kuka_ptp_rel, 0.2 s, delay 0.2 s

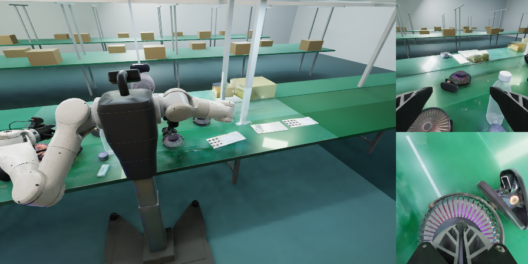R joints -63 -20 44 -120 32 58 34, 334 -195 85, 17 30 -94, 87 -49 0, 0. L joints 147 -70 -159 -125 -47 19 -58, 258 396 283, 88 -39 -26, -40 -92 1, 82. Camera -762 -80 813, 80 -23 -55, -28 -96 1

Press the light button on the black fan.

R: PTP_REL {A1 -0.19, A2 -0.08, A3 -0.34, A4 0.30, A5 0.00, A6 -0.45, A7 -0.41}
